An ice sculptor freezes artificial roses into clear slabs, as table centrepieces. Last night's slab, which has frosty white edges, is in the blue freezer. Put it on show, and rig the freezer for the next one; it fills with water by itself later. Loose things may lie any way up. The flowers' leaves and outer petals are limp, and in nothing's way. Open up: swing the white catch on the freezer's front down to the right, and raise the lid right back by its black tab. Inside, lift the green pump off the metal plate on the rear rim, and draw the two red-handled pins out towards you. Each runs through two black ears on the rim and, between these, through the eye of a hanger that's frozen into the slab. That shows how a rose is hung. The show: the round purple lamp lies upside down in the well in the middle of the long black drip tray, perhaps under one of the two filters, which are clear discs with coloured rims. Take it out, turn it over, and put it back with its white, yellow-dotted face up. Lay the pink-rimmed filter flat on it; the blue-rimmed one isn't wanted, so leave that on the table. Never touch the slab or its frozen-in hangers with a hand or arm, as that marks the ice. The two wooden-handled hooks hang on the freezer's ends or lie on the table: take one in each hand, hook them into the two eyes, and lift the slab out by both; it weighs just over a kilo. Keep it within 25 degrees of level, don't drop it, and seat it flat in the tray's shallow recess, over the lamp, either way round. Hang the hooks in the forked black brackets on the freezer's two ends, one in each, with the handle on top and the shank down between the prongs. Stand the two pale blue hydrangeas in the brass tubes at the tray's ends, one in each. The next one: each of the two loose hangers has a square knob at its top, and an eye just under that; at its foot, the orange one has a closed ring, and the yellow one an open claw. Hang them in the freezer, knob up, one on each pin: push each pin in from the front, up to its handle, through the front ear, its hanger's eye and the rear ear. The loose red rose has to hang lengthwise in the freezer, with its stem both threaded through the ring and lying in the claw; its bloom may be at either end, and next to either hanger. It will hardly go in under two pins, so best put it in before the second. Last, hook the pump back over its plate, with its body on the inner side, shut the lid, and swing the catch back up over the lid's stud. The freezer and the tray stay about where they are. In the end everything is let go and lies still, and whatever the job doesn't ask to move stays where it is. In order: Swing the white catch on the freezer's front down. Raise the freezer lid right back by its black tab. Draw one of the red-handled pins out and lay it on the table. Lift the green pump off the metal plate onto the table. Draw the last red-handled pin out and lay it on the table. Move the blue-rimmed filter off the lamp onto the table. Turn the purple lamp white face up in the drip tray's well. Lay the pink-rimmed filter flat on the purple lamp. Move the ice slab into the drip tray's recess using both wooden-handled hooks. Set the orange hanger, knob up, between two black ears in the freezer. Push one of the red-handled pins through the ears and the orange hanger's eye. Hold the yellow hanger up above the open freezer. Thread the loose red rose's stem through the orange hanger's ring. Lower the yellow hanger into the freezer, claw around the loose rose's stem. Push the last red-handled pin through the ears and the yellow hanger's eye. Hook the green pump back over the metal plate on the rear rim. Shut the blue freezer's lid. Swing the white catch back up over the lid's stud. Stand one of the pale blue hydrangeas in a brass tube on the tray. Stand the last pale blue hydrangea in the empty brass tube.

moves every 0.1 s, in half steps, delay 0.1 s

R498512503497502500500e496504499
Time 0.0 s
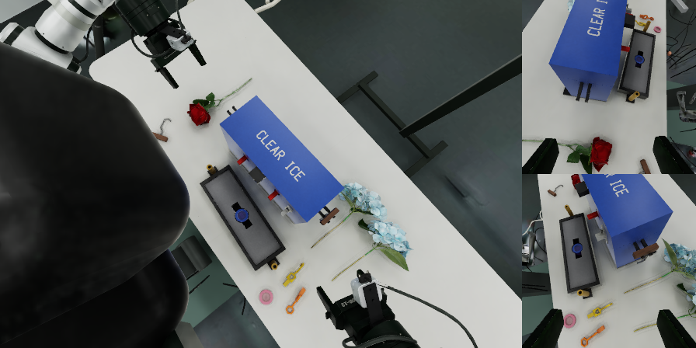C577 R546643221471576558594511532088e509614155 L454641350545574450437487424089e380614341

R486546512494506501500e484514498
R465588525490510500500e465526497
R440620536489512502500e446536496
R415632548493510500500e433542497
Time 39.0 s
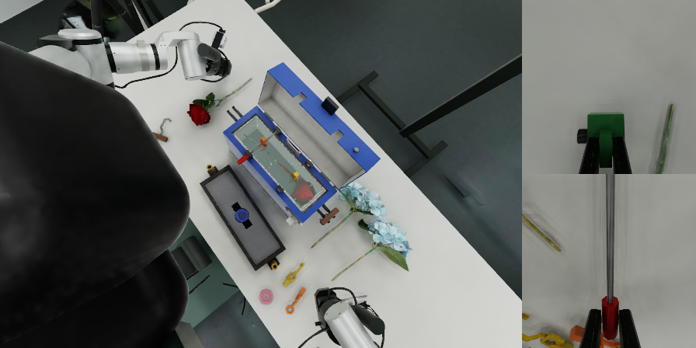C577 R550713191496600498514499401014e500628164 L463705403520585549593499464010e403621344

R499522502 L500522497
R499520504 L500520497
R500522503 L501522498
R499516502 L501518496
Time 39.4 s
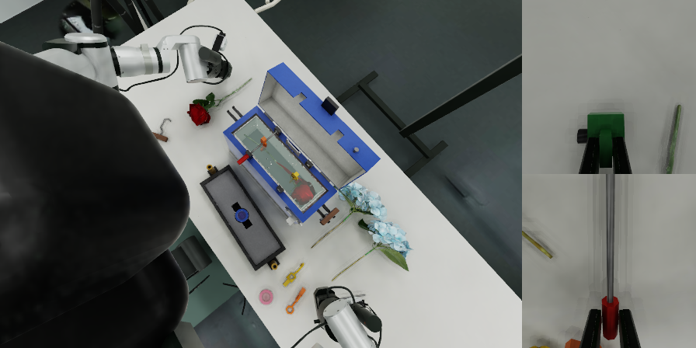C577 R550718191496600498514499401014e501629166 L463710403520585549593499464010e405623343

R499514502 L501514498
R500516503 L503516500
R499512502502500501518 L501514498500502500518
R500504503503500500518 L500506497500502500518
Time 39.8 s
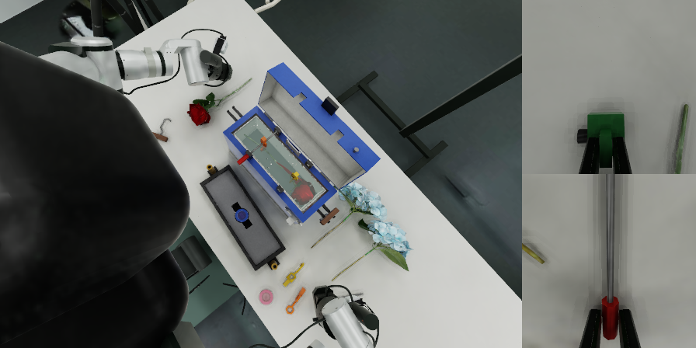C577 R550720191495600498514499401016e501630167 L463712403520585549593499464011e407624342

R502502501501500498514 L500502497500500500515
L500502497
L501502496
R496502499 L501502496
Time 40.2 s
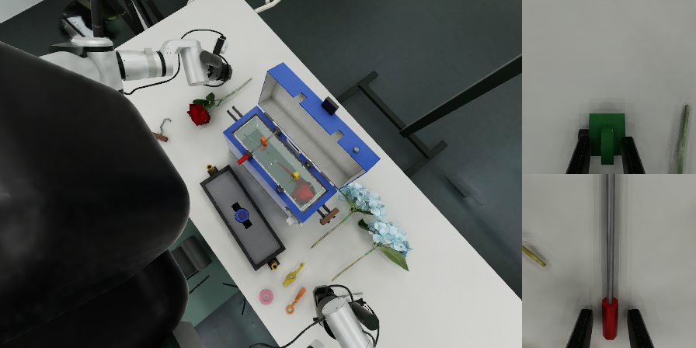C577 R550720191496600499514500401031e501630167 L463713403520585549593499464027e407624342

R496502499 L501502496
R498488499 L501490496
R498476499 L501478496
R501480496 L500480503
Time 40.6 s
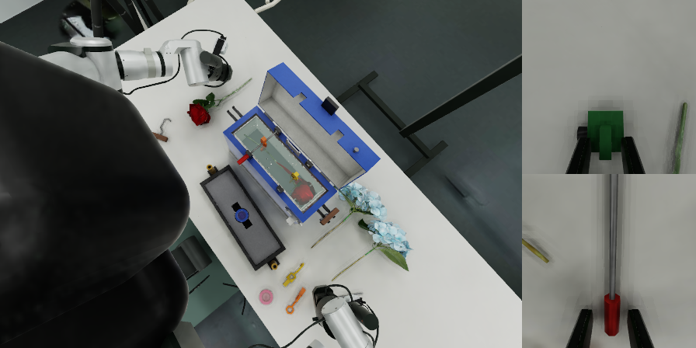C577 R550718192496600499514500401031e500630167 L463711402520585549593499463027e405623342

R501482496 L500480500500500500536
R500476497 L498476499500500500536
R502480497 L500480500500502500523
R501480496 L500482500500500500505
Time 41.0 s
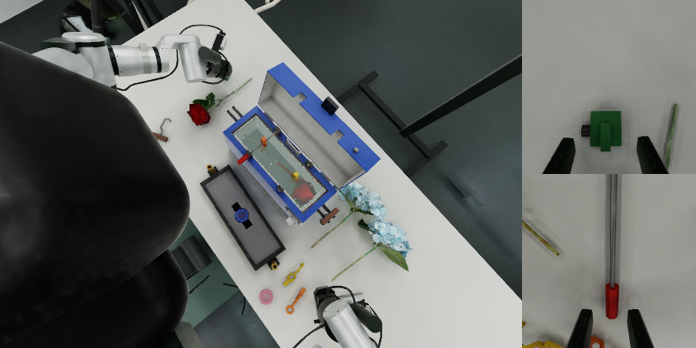C577 R550715192496600499514500401031e500628164 L463707402521585549593499463062e403621344

R498474496 L500476500
R501480496 L500480500
R501492496 L500492500
hold
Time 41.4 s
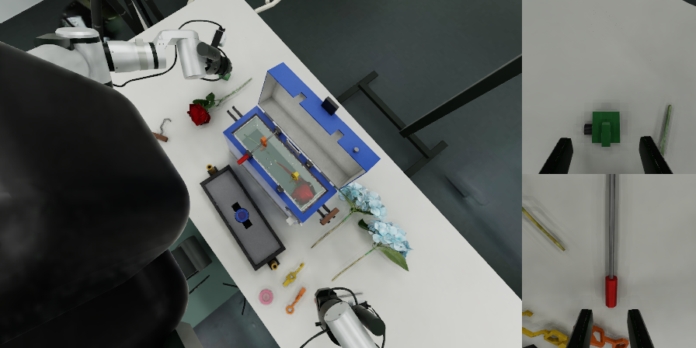C577 R550711192496600499514500401031e500627163 L463703402520585549593499463062e401620344

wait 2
R496492519503498502500e503500502
R484468574513490506500e511500508
R464436644525476513500e522502518
R438406681533462516500e530502526
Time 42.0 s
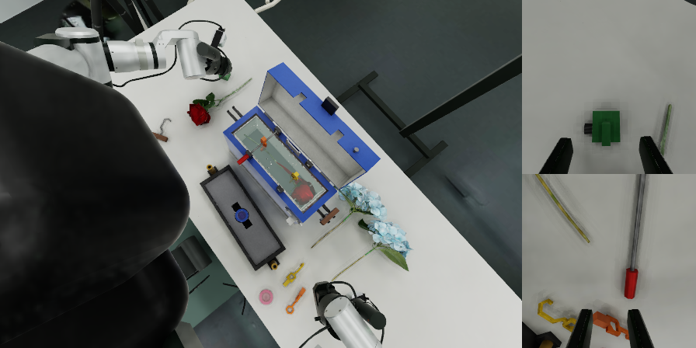C577 R545705206490599507521509403031e502627165 L463703402520585549593499463062e401620344

R408384682533452519500e534500529
R387376653528446520500e535500530
R385384610520446517500e532498530
R401406567515454510500e527498524
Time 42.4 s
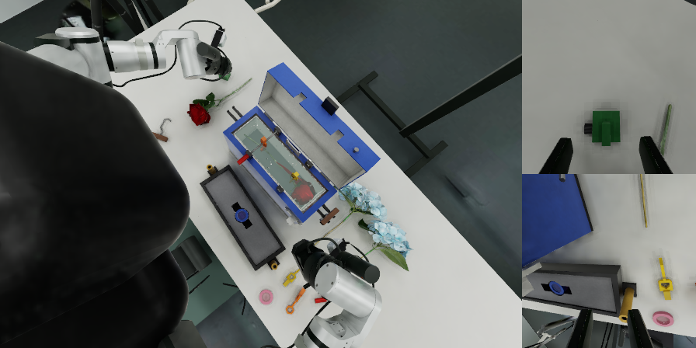C577 R523681236470593519550533420031e508628169 L463703402520585549593499464062e401620344

R437442534508470506500e517498514
R476478513502488501500e507498507
R498494503
hold
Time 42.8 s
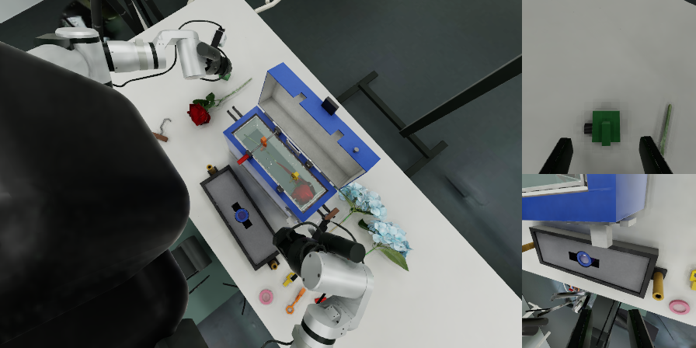C577 R515674240465592518558536427031e510628172 L463703402520585549593499464062e401620344

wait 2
R494502525504502501500e500508514
R474504592513506502500e501528554
R445498672524508505500e498546606
R412478725531504508500e498546645
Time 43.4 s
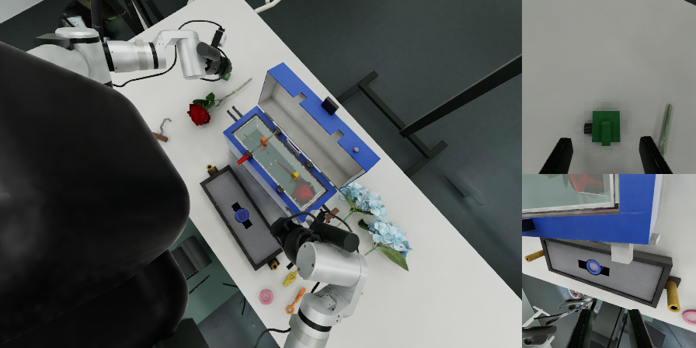C577 R511675257466590526554542427031e510631183 L463703402520585549593499463062e401620344

R390456731533498506500e491534658
R387444697529494504500e487516643
R415454626520494502500e488504597
R460478553509496501500e494500543
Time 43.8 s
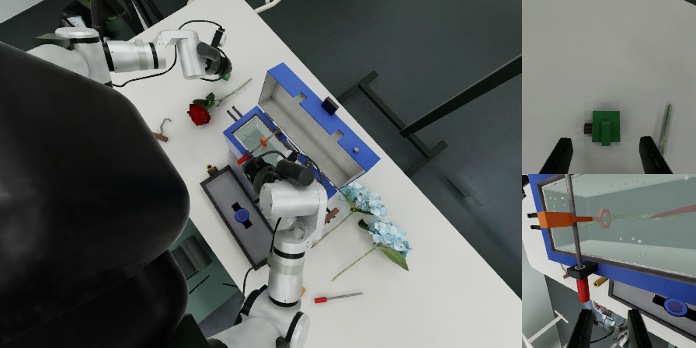C577 R491667294462582542554557437031e509636205 L463703402520585549593499463062e401620344

R491494513
hold
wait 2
R493510507
R490518510
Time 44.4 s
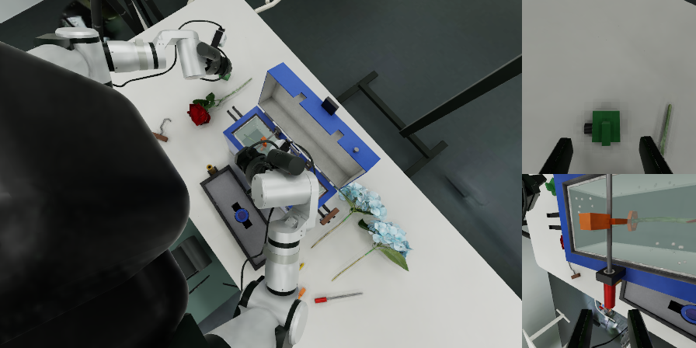C577 R490666296462582543554557438031e508636210 L463703402520585549593499463062e401620344

R489522512
R490522510
R489522509e505498503
R489520509e508496503
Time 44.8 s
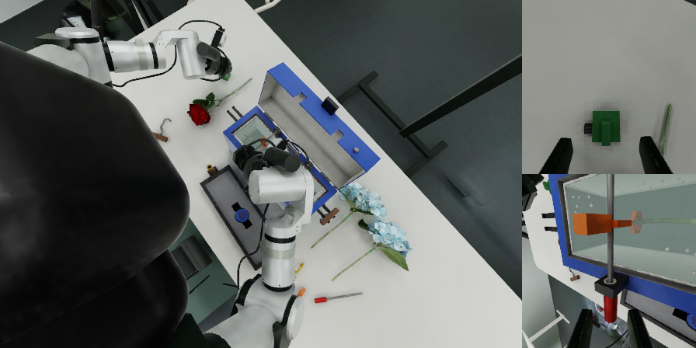C577 R488671299462582543553558438031e507637211 L463703402520585549593499463062e401620344

R494518508
R494518508
R495510504500498500477
R497504500500498500477
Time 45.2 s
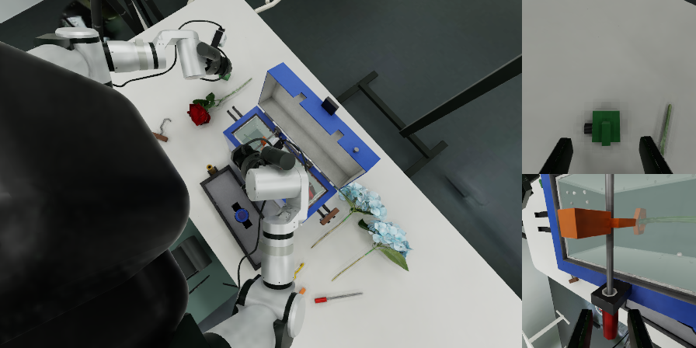C577 R487674300462582543554557438022e507637211 L463703402520585549593499463062e401620344

R500500500500500500487
R502500501500500500494
R500500500500500500494
R500500500500500500494
R493500493
R483500486
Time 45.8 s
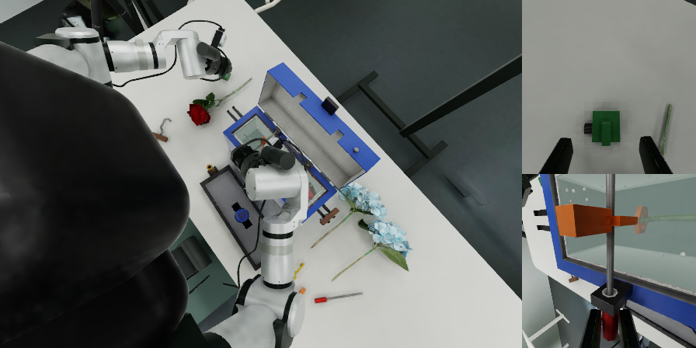C577 R486673300462582543554557438015e507637211 L463703402520585549593499463062e401620344

R482502485
R480502483
R479502481e504500481
R483502483e507498483
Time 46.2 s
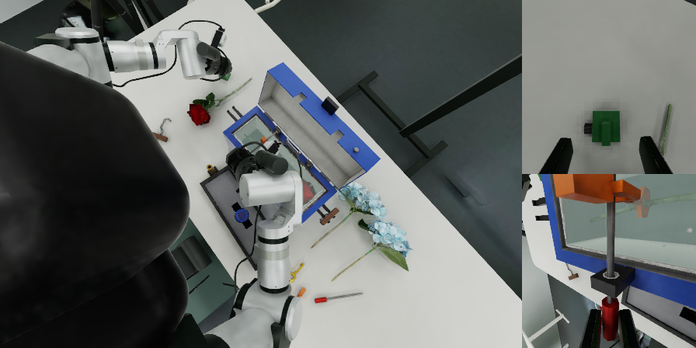C577 R483673297462582543554557438014e506638209 L463703402520585549593499463062e401620344

R483502483
R481502482
R483502483
R483502483
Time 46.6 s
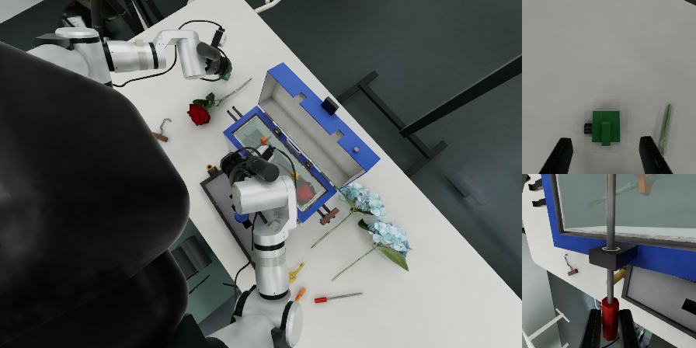C577 R479674294462582543554558438014e505638205 L463703402520585549593499463062e401620344

R479502481
R483502483
R483502483
R481502482
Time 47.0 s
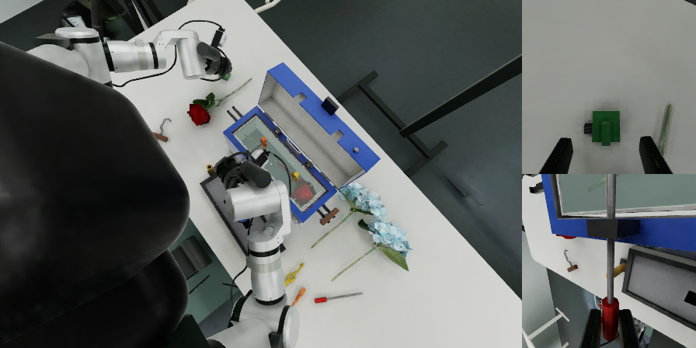C577 R476673291462582543554558438014e504639203 L463703402520585549593499463062e401620344

R483502483
R483502483
R479502481
R483502483
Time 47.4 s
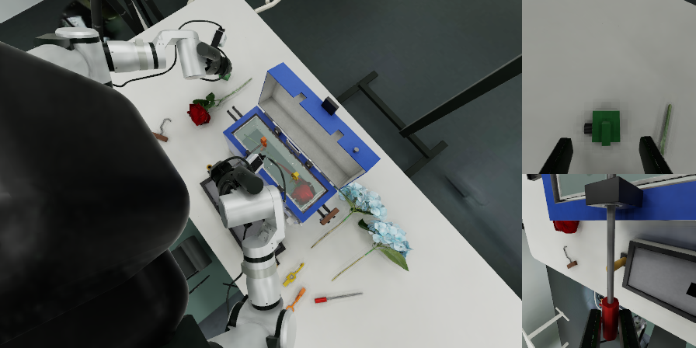C577 R472674288462582543554558438014e502640200 L463703402520585549593499463062e401620344

R483502483
R479502481
R483502483
R484502484
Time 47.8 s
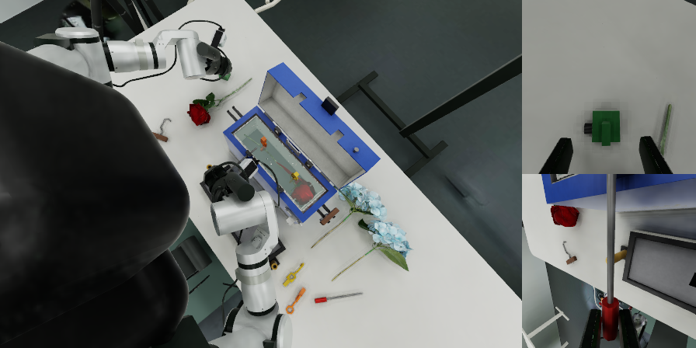C577 R468674285462582543554558438014e500640197 L463703402520585549593499463062e401620344

R483502483
R481502482
R486502482
R486502485
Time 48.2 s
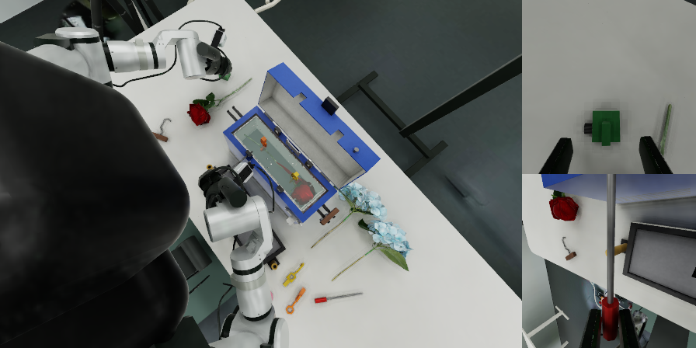C577 R465674282462582543554558438014e499641195 L463703402520585549593499463062e401620344

R486502485
R488500486
R489500487
R490498490
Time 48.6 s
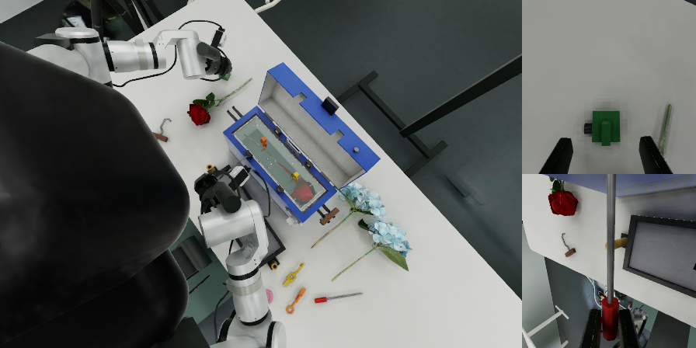C577 R463673280462582543554558438014e497641193 L463703402520585549593499463062e401620344

R490498490
R491498491
R493498490
R494498491
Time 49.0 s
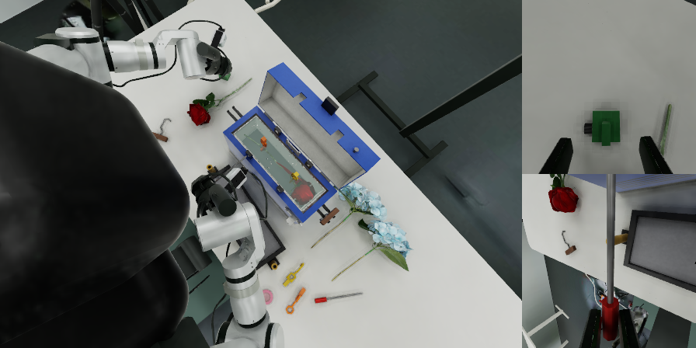C577 R461673278462582543554558438014e496641192 L463703402520585549593499463062e401620344

R495500494
R493490493
R490480490
R490482493
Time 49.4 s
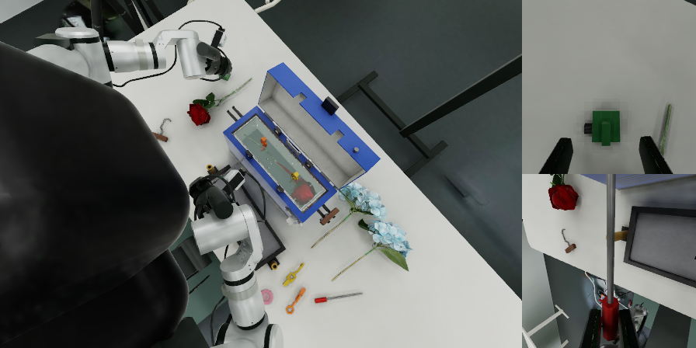C577 R460671277462582542554557438014e496641191 L463703402520585549593499463062e401620344

R493492495
hold
hold
hold
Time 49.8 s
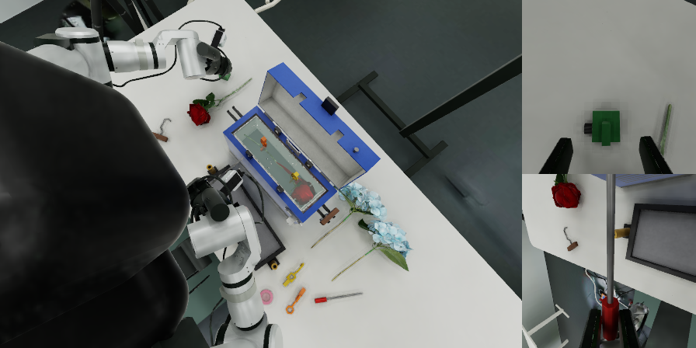C577 R459670276462582543554557438014e496641190 L463703402520585549593499463062e401620344

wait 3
R505506493498498499490e503498495
R515524476496496499490e511492478
R529546449490492500490e522482455
R545564419483492500490e532470434
R558570397480492501490e538456419
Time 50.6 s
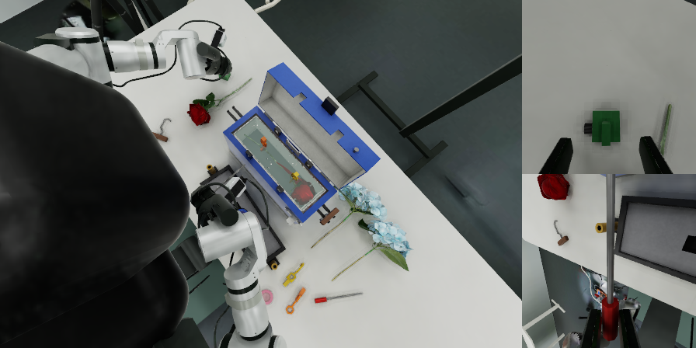C577 R463677267459584536557554438014e500637182 L463703402520585549593499463062e401620344

R569570378479490502490e542442410
R581564364479492502490e541428407
R589554357480498501490e542414410
R594538356481500499490e540402416
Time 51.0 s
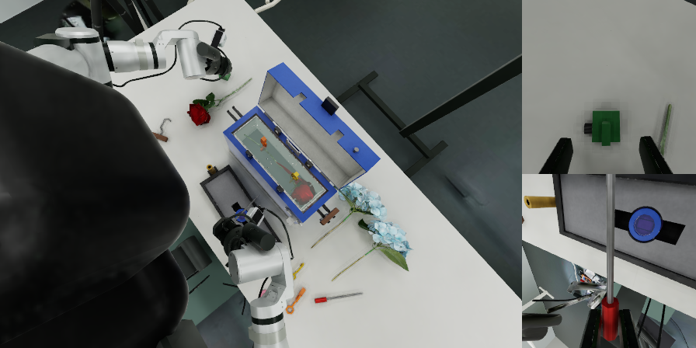C577 R478689242455586522560548435014e508624166 L463703402520585549593499463062e401620344

R597522360482500497490e537398431
R596508375485502494490e532400444
R591498393489504492490e527406458
R578492413491504491490e521418471
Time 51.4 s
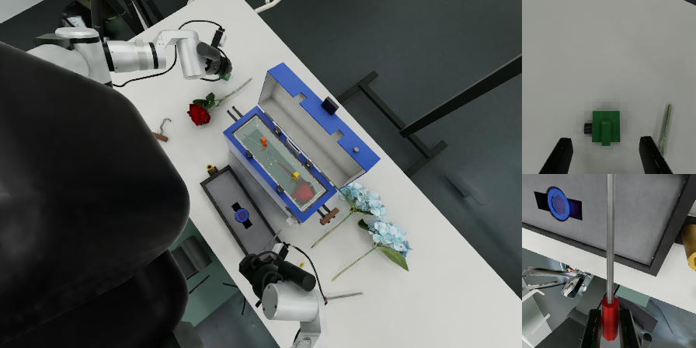C577 R496691217457589515560540431014e514606154 L463703402520585549593499463062e401620344

R561490435493502493490e517438483
R537494462495502497490e510462493
R518498486e504486498
R507500497
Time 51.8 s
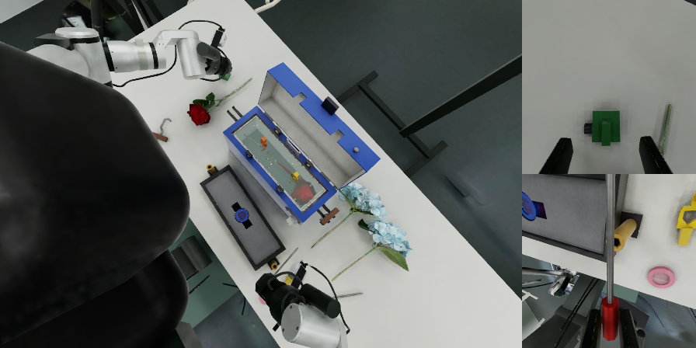C577 R504690209460591512561536429014e517596151 L463703402520585549593499463062e401620344

hold
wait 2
R511508495498502496490e498500499
R541530480495510489490e494506498
R579556458491522481490e489510495
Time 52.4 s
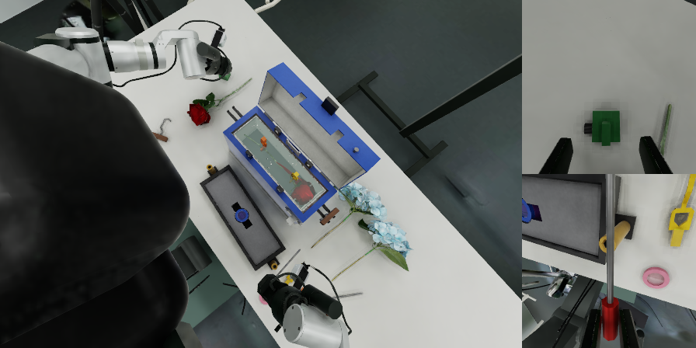C577 R508692207464592512560533427014e516596151 L463703402520585549593499463062e401620344

R605572427487530474490e485514494
R614576402482532470490e481516492
R608570383479532471490e480518493
R592558381480528473490e482516494
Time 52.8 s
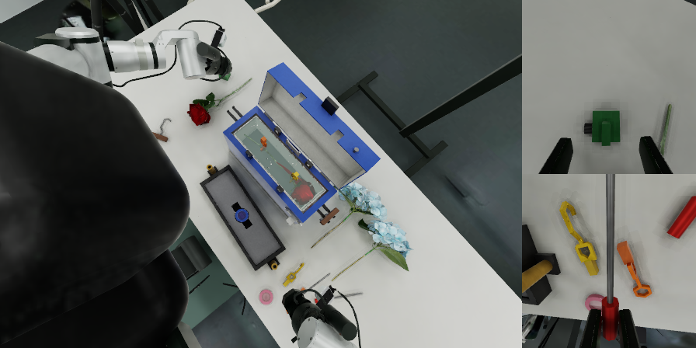C577 R531707188486599506547512413014e513599149 L463703402520585549593499463062e401620344

R566542393482520480490e485514494
R537524431489512487490e490510497
R514510473496506495490e494504498
R502502497
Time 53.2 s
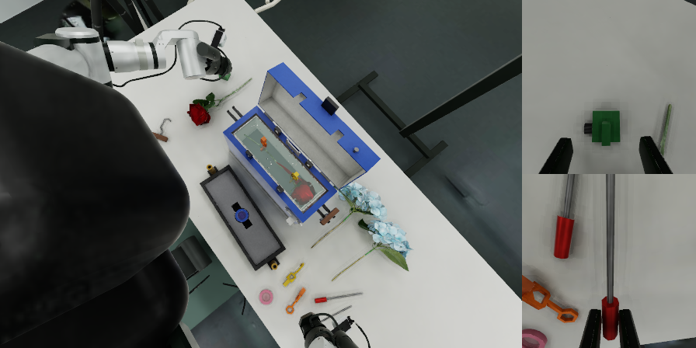C577 R540712174496600498539500408014e511601149 L463703402520585549593499463062e401620344

hold
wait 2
L500500493499502502500e497498500
L504502473495504504500e496498502
L505502447490506507500e493496503
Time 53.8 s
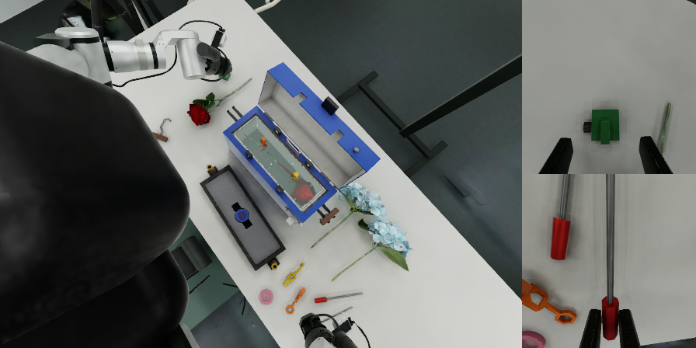C577 R540713173496600498539500408014e511601149 L463703400520586547593499463062e401620345

L507504421486508510500e489496502
L502502396481512513500e487494501
L492502372477516518500e486494502
L480496356477518523500e485492504
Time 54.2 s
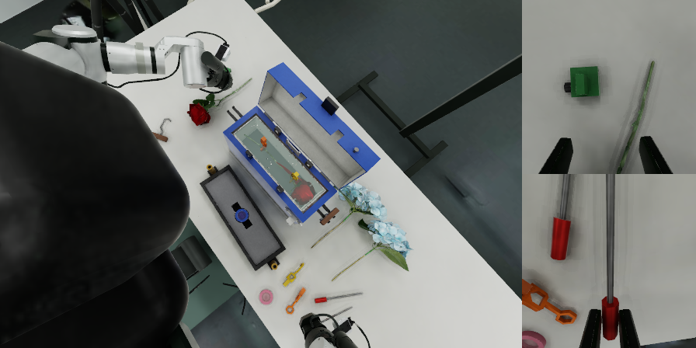C577 R540713174496600498539500408014e511601149 L463704380514593534590503456062e398619345

L463490341473520528500e483492503
L445480336474524530500e483490503
L428470339474528533500e480490503
L412462344476530534500e482490502
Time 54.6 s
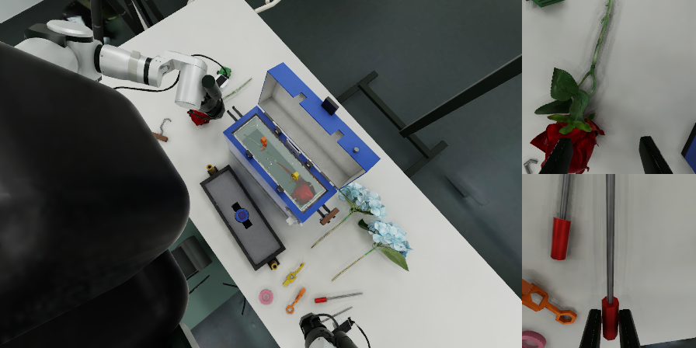C577 R540713174496600498539500408014e511601149 L452700347496599515579512441062e395617345

L403452360479530534500e483488503
L397444378481530533500e483488503
L400440402485530531500e484490501
L408442423486528527500e486492502
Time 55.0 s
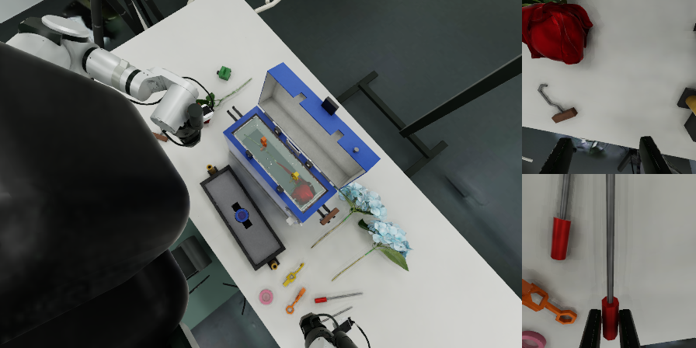C577 R540713174496600498539500408014e511601149 L432689322474597505561520423062e392615346

L424448441489524522500e489492502
L442460461494518515500e492494501
L466476479497510508500e494496501
L486490492e497498500
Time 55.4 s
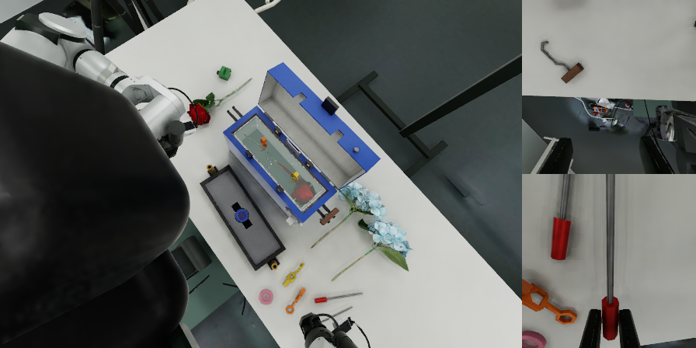C577 R540713174496600498539500408014e511601149 L420681313464593504548522415062e390614346

L496498499
hold
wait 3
L507506493e507506497
L532524479499494494500e523526489
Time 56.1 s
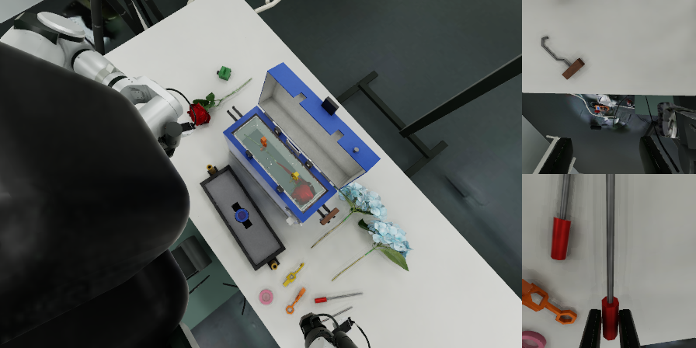C577 R540713174496600498539500408014e511601149 L420681313464593504548522415062e391615346

L569548458499488487500e545548478
L597566436498486482500e571564465
L618572412498488479500e593570451
L633570396501490478500e613568438
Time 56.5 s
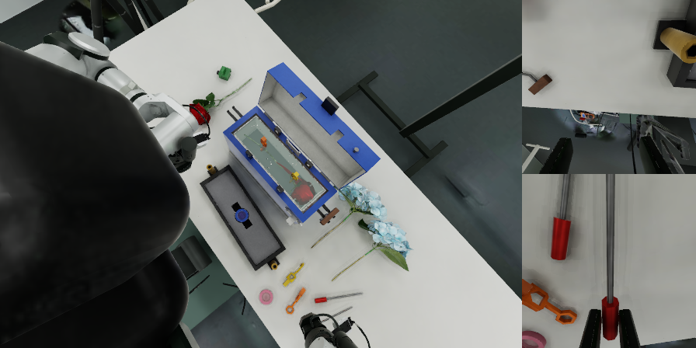C577 R540713174496600498539500408014e511601149 L438693300475597500558515420062e405625338

L640562381503496475500e629558425
L641550374505502472500e631542416
L631536374508506469500e624524411
L616520384509508470500e610510414
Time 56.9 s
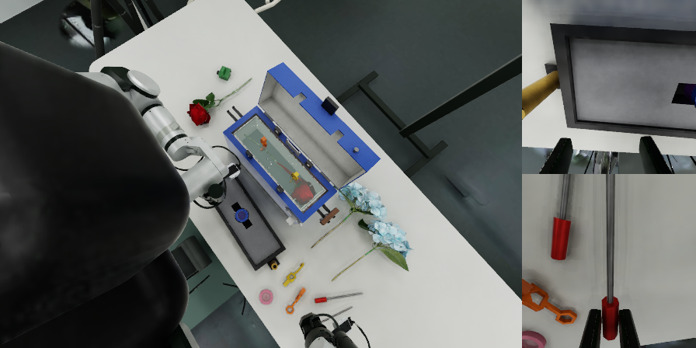C577 R540713174496600498539500408014e511601149 L466704275495600502562505422062e427635323

L595510401510510473500e591498420
L572502426507510476500e567492437
L543500457506508485500e539494462
L519500484505502493500e517496483
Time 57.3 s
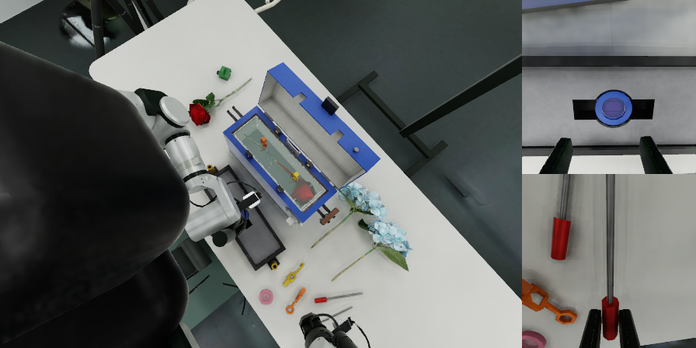C577 R540713174496600498539500408014e511601149 L480705259511599507557499418062e442635311

L507500497
hold
hold
hold
hold
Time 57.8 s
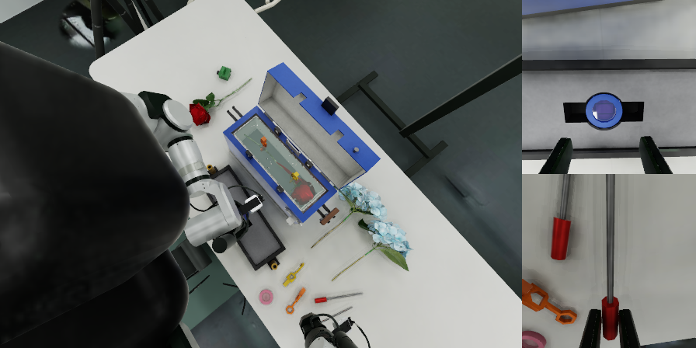C577 R540713174496600498539500408014e511601149 L481705258512599508557500418062e443635309

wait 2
L504510505
L509518509
L509524511
L509524511
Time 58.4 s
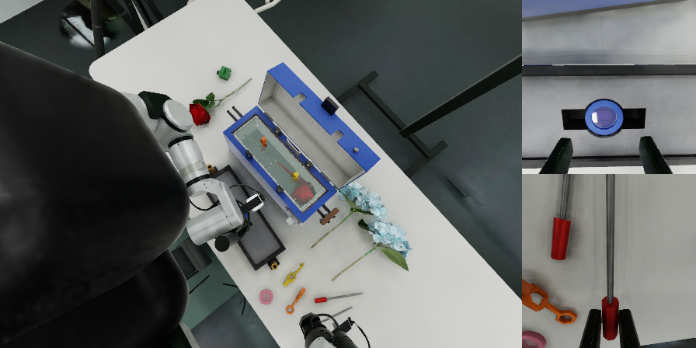C577 R540713174496600498539500408014e511602149 L483708260512599508558500418062e443635309

R500512500 L507522507
R500524500 L504520505
R502520501 L502514501
R503520502 L499516502
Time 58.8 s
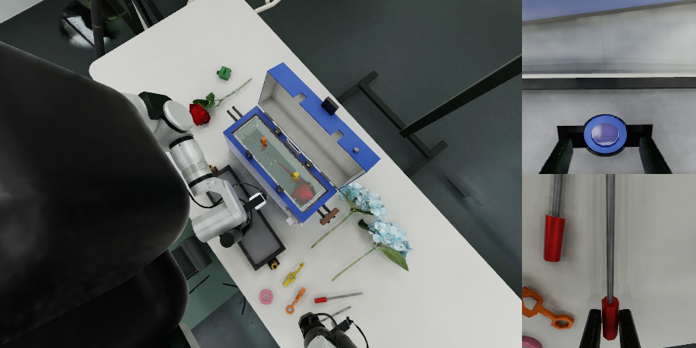C577 R539716173495600498538500408014e510604150 L484711261512599508558500418062e444635309

R503522502 L500518500e507496500
R500524503 L499522502e508496499
R502522504 L502520501
R503512502498498499518 L498512499499500502475
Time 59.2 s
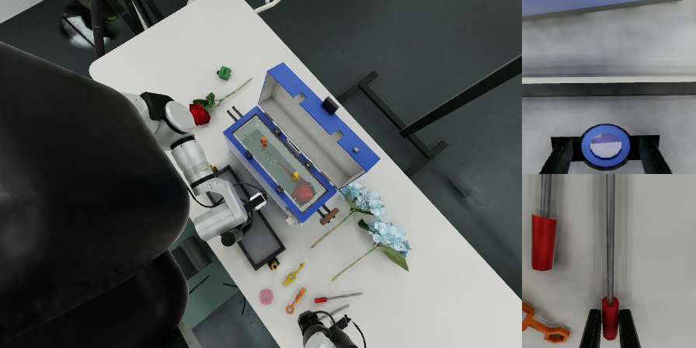C577 R539720173495600498538500408014e510607151 L484715262512599508558500418062e444634309

R503504502500498500518 L497504498499502502475
R503500502501500498514 L497500498499502502484
L498500499500500500492
L498500499500500500492
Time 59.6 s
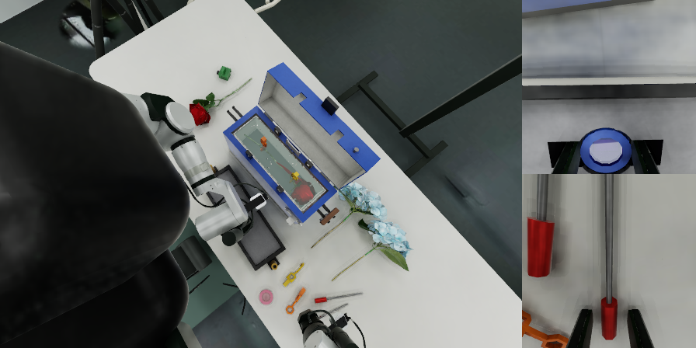C577 R540721174496600498539500408031e510608152 L484716262512599508557500418046e444634308

L498500499500500500492
hold
R500492500 L500488497
R500482500 L500476497
R502484497 L500480497
